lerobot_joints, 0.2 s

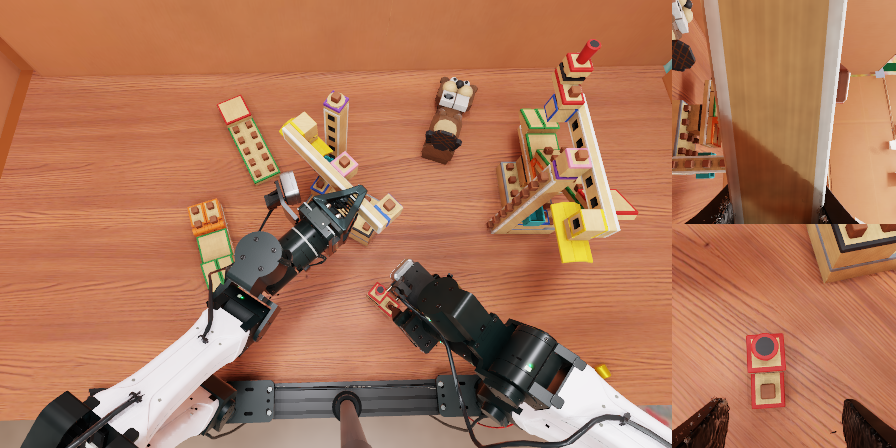R joints 49 45 32 -42 6 2, 163 -89 127, 46 37 -80, 69 -72 7, 51. L joints -34 72 27 46 15 -89, 299 -5 253, 65 -76 2, -3 0 100, 31. Camera 60 34 796, 34 -1 -94, -3 -100 0
{"right_j1.pos": 48.9, "right_j2.pos": 44.7, "right_j3.pos": 32.2, "right_j4.pos": -41.7, "right_j5.pos": 5.6, "right_j6.pos": 1.6, "right_grip.pos": 53, "left_j1.pos": -33.8, "left_j2.pos": 71.8, "left_j3.pos": 26.6, "left_j4.pos": 46.3, "left_j5.pos": 15.4, "left_j6.pos": -88.7, "left_grip.pos": 32}

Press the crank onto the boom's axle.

{"right_j1.pos": 48.1, "right_j2.pos": 45.1, "right_j3.pos": 28.3, "right_j4.pos": -41.5, "right_j5.pos": 1.5, "right_j6.pos": -0.5, "right_grip.pos": 54, "left_j1.pos": -33.8, "left_j2.pos": 71.6, "left_j3.pos": 24.5, "left_j4.pos": 46.5, "left_j5.pos": 14.4, "left_j6.pos": -89.9, "left_grip.pos": 0}
